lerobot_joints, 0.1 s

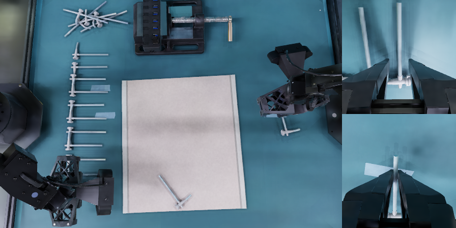R joints -5 -9 56 -1 43 75, 23 -255 28, 0 -1 -100, 17 -99 1, 3. L joints -40 2 45 0 44 -40, -175 265 19, 2 3 -100, -100 0 -2, 20. Camera -159 4 784, 22 3 -97, 0 -100 -3
{"right_j1.pos": -4.9, "right_j2.pos": -8.8, "right_j3.pos": 56.1, "right_j4.pos": -0.9, "right_j5.pos": 43.2, "right_j6.pos": 75.3, "right_grip.pos": 4, "left_j1.pos": -40.0, "left_j2.pos": 1.6, "left_j3.pos": 44.6, "left_j4.pos": -0.2, "left_j5.pos": 43.9, "left_j6.pos": -40.3, "left_grip.pos": 28}

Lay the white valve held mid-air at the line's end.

{"right_j1.pos": -3.9, "right_j2.pos": -20.6, "right_j3.pos": 52.3, "right_j4.pos": -0.6, "right_j5.pos": 48.7, "right_j6.pos": 68.3, "right_grip.pos": 0, "left_j1.pos": -38.7, "left_j2.pos": -4.9, "left_j3.pos": 44.5, "left_j4.pos": 0.1, "left_j5.pos": 47.7, "left_j6.pos": -39.3, "left_grip.pos": 29}
